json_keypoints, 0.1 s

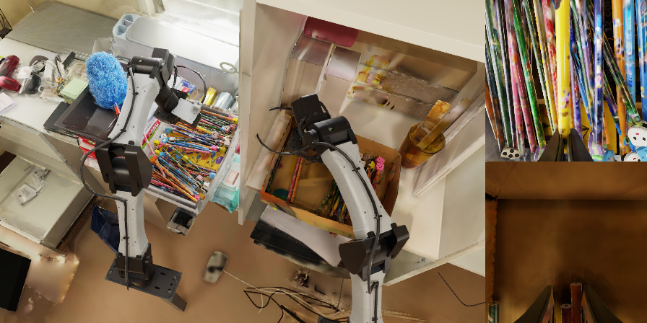R 416 -46 229, 44 8 -90, -7 -99 -12, 21. L 440 333 195, 19 -21 -96, -95 18 -23, 6. Camera -97 -2 962, 50 13 -86, 28 -96 2
{"right": {"points": [363.9, -56.1, 336.9, 417.6, -25.8, 232.0, 415.0, -66.2, 226.9]}, "left": {"points": [416.7, 358.2, 309.4, 427.5, 334.9, 191.5, 452.1, 330.2, 197.5]}}

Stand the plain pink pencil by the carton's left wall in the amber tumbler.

{"right": {"points": [367.0, -49.3, 327.9, 416.8, -27.6, 220.4, 415.8, -47.4, 217.8]}, "left": {"points": [416.5, 358.2, 309.2, 430.3, 334.5, 192.0, 449.4, 330.8, 196.7]}}
